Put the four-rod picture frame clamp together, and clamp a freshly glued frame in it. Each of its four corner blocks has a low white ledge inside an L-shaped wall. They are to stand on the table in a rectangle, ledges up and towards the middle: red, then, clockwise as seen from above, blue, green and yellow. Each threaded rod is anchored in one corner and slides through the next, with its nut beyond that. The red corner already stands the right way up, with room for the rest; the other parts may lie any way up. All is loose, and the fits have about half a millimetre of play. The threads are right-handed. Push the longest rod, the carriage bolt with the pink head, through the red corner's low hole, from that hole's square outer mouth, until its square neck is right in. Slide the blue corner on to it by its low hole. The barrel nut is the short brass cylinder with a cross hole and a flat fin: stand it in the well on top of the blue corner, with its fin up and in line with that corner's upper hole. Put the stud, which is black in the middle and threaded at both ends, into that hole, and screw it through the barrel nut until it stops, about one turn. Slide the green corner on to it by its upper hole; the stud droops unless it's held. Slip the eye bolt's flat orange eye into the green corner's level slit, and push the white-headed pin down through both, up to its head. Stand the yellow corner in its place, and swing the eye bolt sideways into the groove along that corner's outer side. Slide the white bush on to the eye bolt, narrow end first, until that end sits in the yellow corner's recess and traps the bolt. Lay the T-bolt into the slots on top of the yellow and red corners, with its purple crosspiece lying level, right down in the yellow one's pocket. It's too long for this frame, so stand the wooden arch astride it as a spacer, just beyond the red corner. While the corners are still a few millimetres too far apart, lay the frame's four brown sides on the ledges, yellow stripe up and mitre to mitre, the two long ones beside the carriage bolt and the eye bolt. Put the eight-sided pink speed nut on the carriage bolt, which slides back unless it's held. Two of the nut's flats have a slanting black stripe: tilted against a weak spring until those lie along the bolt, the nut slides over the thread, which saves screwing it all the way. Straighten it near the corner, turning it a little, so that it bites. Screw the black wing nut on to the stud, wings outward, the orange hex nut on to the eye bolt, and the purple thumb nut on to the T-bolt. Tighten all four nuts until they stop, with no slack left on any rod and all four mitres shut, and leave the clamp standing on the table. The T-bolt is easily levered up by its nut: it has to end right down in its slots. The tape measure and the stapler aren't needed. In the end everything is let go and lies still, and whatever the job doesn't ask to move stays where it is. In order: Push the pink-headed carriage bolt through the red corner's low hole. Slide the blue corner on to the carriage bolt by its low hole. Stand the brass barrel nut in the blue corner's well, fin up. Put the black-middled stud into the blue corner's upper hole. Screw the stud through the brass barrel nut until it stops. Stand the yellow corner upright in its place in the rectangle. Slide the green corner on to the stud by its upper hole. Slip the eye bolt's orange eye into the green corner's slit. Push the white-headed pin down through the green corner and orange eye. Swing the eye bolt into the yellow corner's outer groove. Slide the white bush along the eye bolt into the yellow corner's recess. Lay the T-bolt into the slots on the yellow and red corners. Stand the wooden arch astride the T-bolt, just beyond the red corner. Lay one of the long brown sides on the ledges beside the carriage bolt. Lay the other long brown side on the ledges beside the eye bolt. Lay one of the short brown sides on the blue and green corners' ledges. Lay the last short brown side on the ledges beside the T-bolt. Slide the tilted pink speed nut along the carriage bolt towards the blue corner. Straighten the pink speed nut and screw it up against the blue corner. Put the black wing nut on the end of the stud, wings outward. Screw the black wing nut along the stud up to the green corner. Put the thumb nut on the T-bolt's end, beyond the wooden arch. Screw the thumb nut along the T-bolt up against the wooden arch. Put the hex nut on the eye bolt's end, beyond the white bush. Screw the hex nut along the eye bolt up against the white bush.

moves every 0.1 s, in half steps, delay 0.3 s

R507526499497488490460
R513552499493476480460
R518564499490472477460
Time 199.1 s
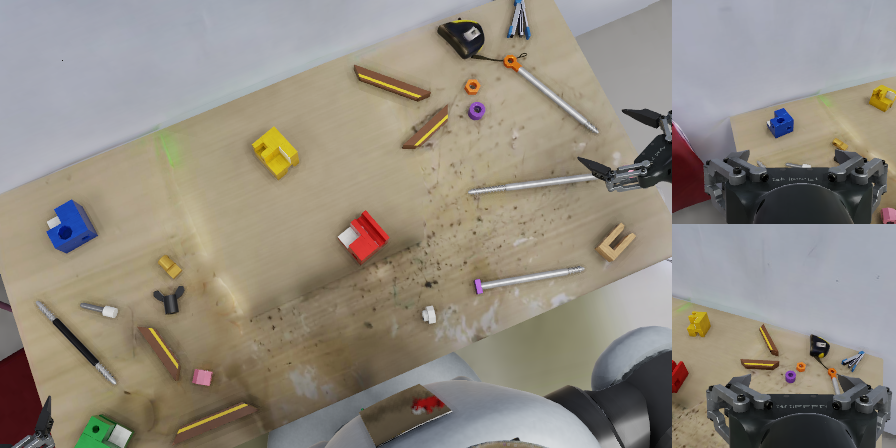C578 R599745339441557557569498573102e631716209 L389745242496558581600499505102e467716134

R516566498490472477466
R517566496488472476478e562448554
R515564495488472476489e561444557
R517566496489472474500
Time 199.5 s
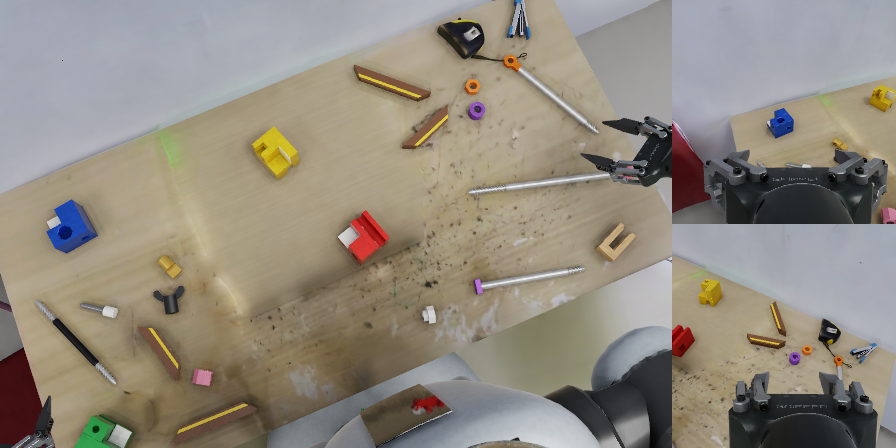C578 R601755339441567545555493583055e639711216 L389745242496558581600499505102e467716134

R517568496490472477500
R513564499490470477500
R515562500490470477500e534452575
R515560500490472477500e531450578
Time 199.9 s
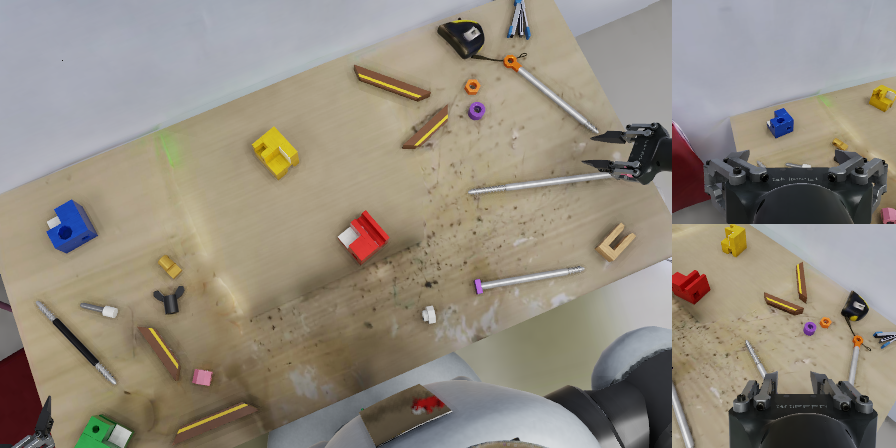C578 R604767339446579530538491592039e649702226 L389745242496558581600499505102e467716134

R519562497489472474500
R511536500493482484500
R509530504496486488500
R510538502495482485500
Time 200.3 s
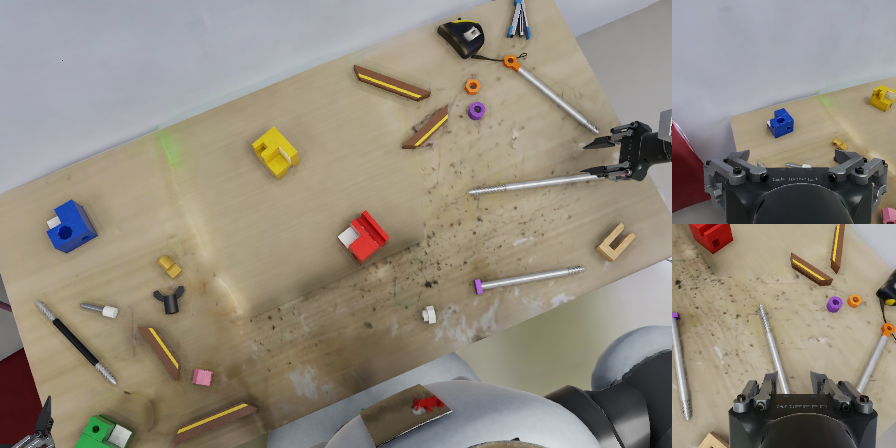C578 R607780338456589514516493598039e655694241 L389745242496558581600499505102e467716134

R508536501495482485500
R507520503497490492500
R506516500498492495500
R506518500497492492500
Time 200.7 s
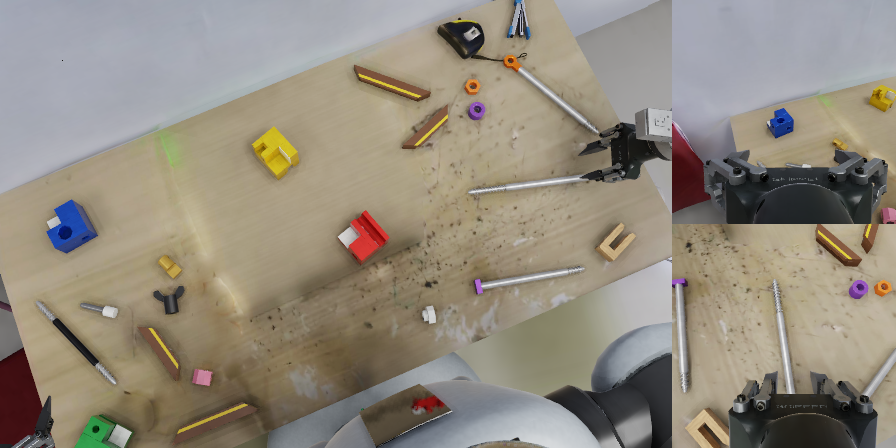C578 R609788338465594504502496600039e656689252 L389745242496558581600499505102e467716134

R506518500497492492500
R506514502499494493500
R504512500498494495500
R504510502499494497500
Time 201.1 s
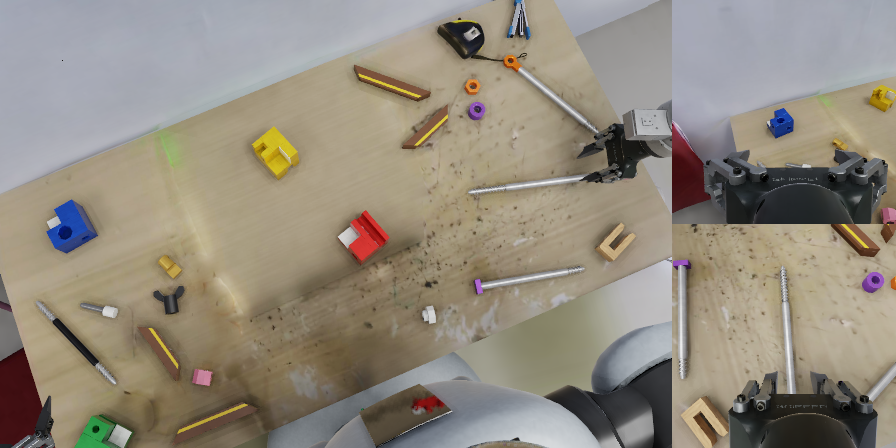C578 R610793338471596499493499600039e656688257 L389745242496558581600499505102e467716134

R506510502500496496500
R504510500498496495500e498494514
R502508501499496497500e500492515
R503504503
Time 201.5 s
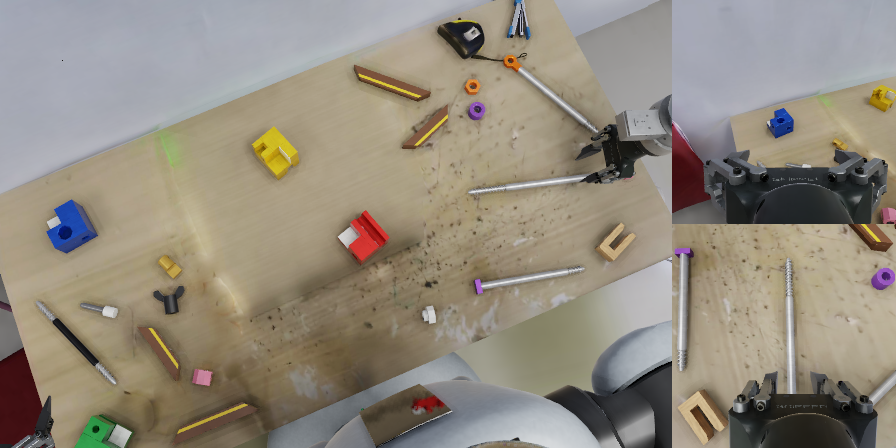C578 R611796338475597497489500599039e655689260 L389745242496558581600499505102e467716134

hold
hold
hold
hold
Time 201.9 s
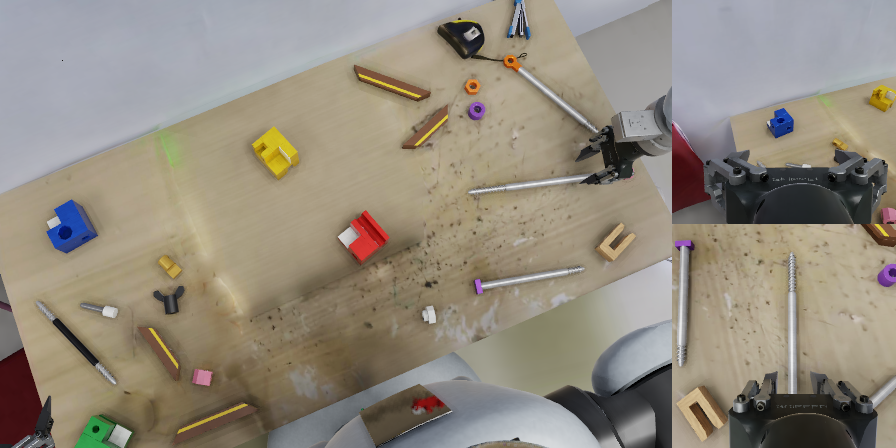C578 R611797338476597496487501599039e655688262 L389745242496558581600499505102e467716134

hold
R494520500
R486534498
R485532494
R490526498
R494524500
R493524497
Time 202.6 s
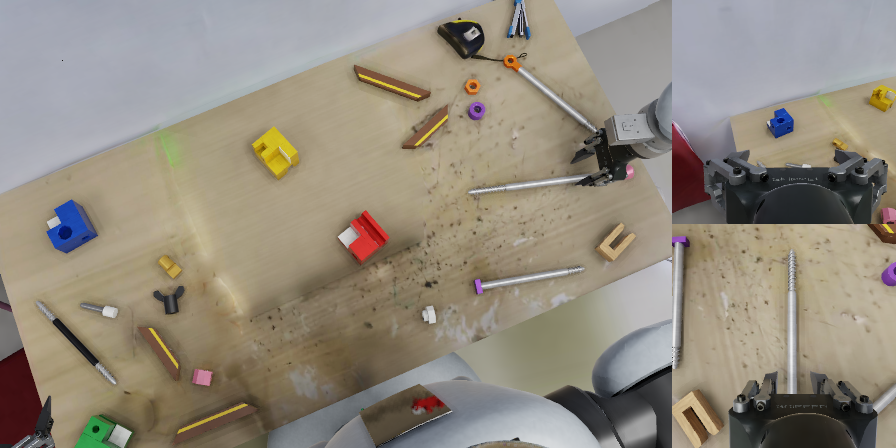C578 R610801338477597496487501599039e654691262 L389745242496558581600499505102e467716134

R494520498
R494516498
R496510498
R496508498
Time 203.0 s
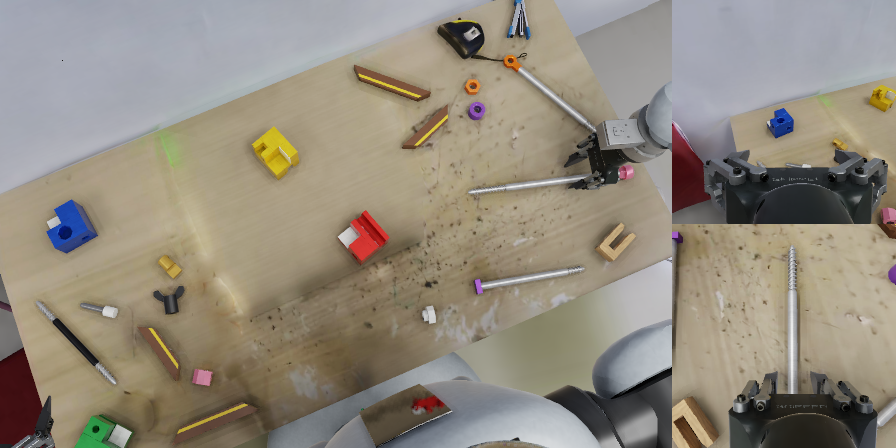C578 R609805338477597496487501599039e652694263 L389745242496558581600499505102e467716134

R496510498
R494512498
R494512498
R496508498
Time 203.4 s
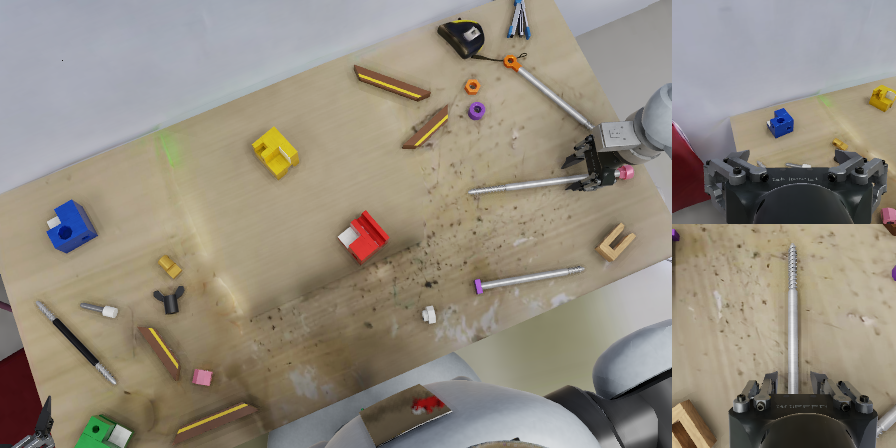C578 R608807337477597496487501599039e651696263 L389745242496558581600499505102e467716134

R499504497498500499460
R500502500499500497460
R498502499500500500473
R497502497500500500487
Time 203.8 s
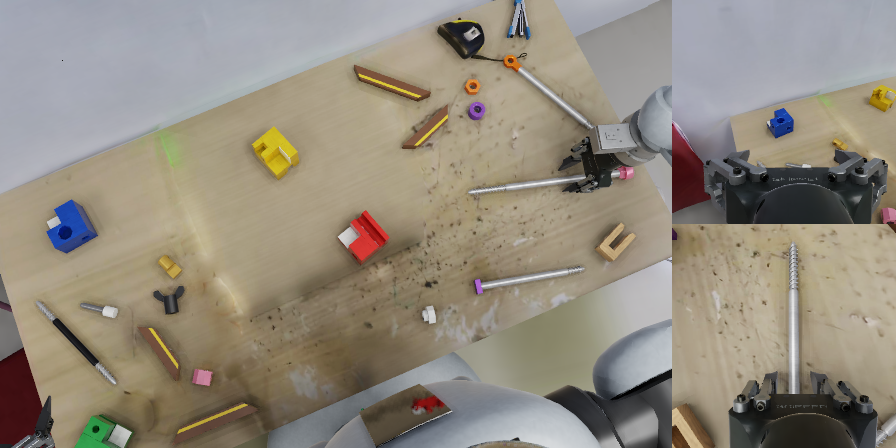C578 R607809337477597496487501599033e651697263 L389745242496558581600499505102e467716134

R499502497500500500487
R499502497500500500487
R497502497
R497502497
R497502497
R499502497
R499502497
R499502497
R499502497
R499502497
R500502496
R500502496
R499502497
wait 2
